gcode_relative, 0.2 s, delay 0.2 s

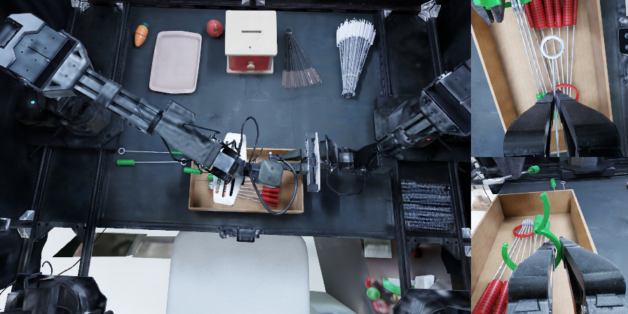R -136 -71 97, 0 100 -9, 100 -1 -2, 3. L -186 24 146, 1 -24 -97, -99 15 -5, 1. Camera -312 20 831, 25 2 -97, 4 -100 -1

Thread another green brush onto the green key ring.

T1 G91 G1 X0.0 Y0.0 Z0.0 A0.0 B0.0 C0.0 S0.0
T2 G91 G1 X-0.4 Y-5.2 Z-10.7 A-0.2 B0.2 C0.9 S0.0
